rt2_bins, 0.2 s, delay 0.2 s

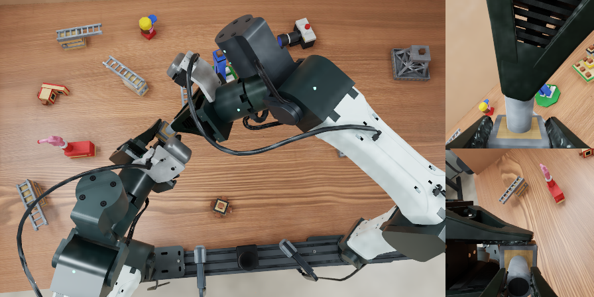R 220 111 345, -4 83 -56, 84 -28 -46, 18. L 214 139 316, 86 -45 -26, -51 -68 -52, 31. Camera -4 50 883, 31 -1 -95, -7 -100 -1

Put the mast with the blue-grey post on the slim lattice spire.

0 128 128 128 128 128 128 247 128 128 127 128 129 128 73
